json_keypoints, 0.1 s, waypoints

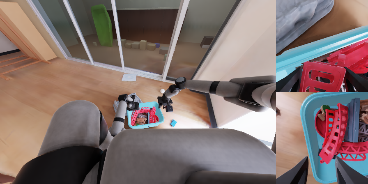R 414 -133 225, -13 12 -98, -2 99 13, 36. L 467 79 116, 20 -36 -91, -9 -93 35, 57. Base. Camera 62 58 772, 70 0 -72, 0 -100 -1
{"right": {"points": [429.5, -147.7, 343.2, 415.0, -161.0, 221.5, 413.9, -105.2, 228.6]}, "left": {"points": [442.9, 122.3, 224.9, 463.3, 43.3, 128.9, 470.4, 114.8, 102.2]}, "base": [0.0, 0.0, 0.000]}

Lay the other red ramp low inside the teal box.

{"right": {"points": [431.0, -147.7, 342.5, 415.6, -160.4, 220.9, 414.3, -104.8, 228.2]}, "left": {"points": [445.7, 129.2, 237.9, 465.5, 49.3, 142.4, 473.0, 121.3, 115.1]}}
